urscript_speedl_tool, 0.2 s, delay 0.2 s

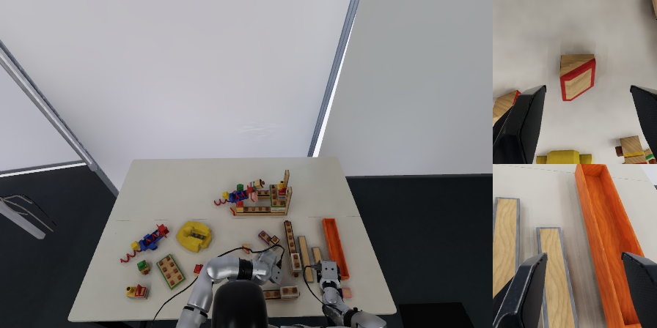R 305 921 334, 22 39 89, 96 -23 -14, 48. L 27 956 314, -23 97 10, -48 -2 -88, 58. Camera 1015, 0 74 67, 100 0 0

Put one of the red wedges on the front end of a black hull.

speedl(in_tool([0.000, 0.000, 0.000, 0.00, 0.00, 0.00]), a=5) # right
rq_move(109) # right
speedl(in_tool([-0.001, -0.002, 0.000, 0.00, 0.00, 0.00]), a=5) # left
rq_move(73) # left
